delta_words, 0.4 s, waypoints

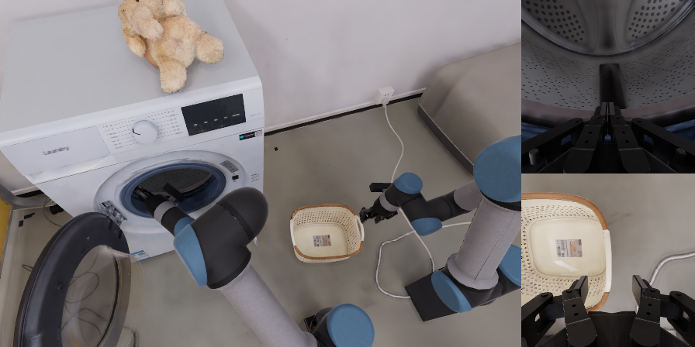R 432 1129 483, -14 99 -2, 99 14 6, 51. L -428 938 518, -75 19 63, 30 95 7, 1. Camera 1371, 0 85 53, 100 0 0

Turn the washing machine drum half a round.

R right 0 tipaway 0 open 1 L left 5 up 5 near 4 tipnear 1 ccw 1 tipleft 2 close 1
